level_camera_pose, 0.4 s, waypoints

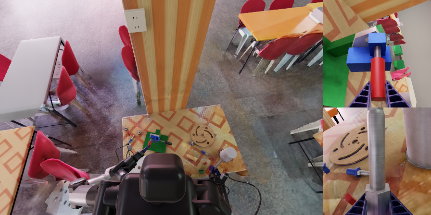R 391 1230 135, 13 38 92, 92 31 -25, 27. L -124 1147 284, 64 18 75, 37 -93 -9, 20. Camera 1314, -2 88 48, 100 2 0
R598807284513538592592531475027 L469787321564518575537407491020

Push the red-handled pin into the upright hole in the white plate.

R598807284513538592592531475000 L469787323564518575537407491000
